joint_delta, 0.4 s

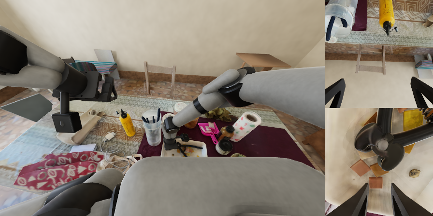R joints -71 -5 -121 -76 -120 -37 9, 330 18 25, -1 0 -100, -99 -17 1, 29. L joints 59 89 124 -126 35 -71 -99, 314 254 442, 55 -5 -84, 5 100 -3, 89. Torso joints 710. Base. Camera 63 59 649, 69 0 -72, 1 -100 0

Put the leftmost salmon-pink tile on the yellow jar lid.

R510482479525510516498501 L500500500500500500500499 B500500500
